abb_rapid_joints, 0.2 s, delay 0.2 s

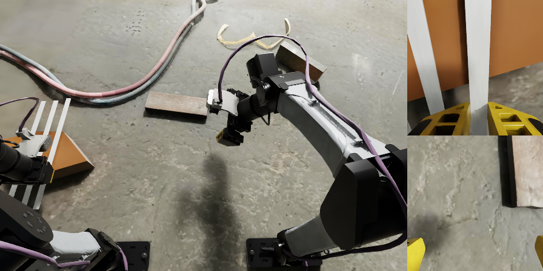R joints 13 97 74 -50 -30 -65, 335 -68 134, 13 55 -82, 99 -15 6, 94. L joints 44 91 63 -63 0 44, 193 416 79, -1 -1 -100, 0 -100 1, 14. Camera 18 15 702, 43 -5 -90, -2 -100 4
T_ROB_R: MoveAbsJ [13.0,96.7,74.1,-50.5,-30.4,-64.6], vmax, fine, tool0;
T_ROB_R: g_MoveTo 93.8;
T_ROB_L: MoveAbsJ [44.2,91.4,63.3,-62.6,0.1,44.1], vmax, fine, tool0;
T_ROB_L: g_MoveTo 13.7;

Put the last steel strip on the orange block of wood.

T_ROB_R: MoveAbsJ [13.0,96.7,74.1,-50.6,-30.3,-64.6], vmax, fine, tool0;
T_ROB_R: g_MoveTo 94.4;
T_ROB_L: g_MoveTo 28.8;
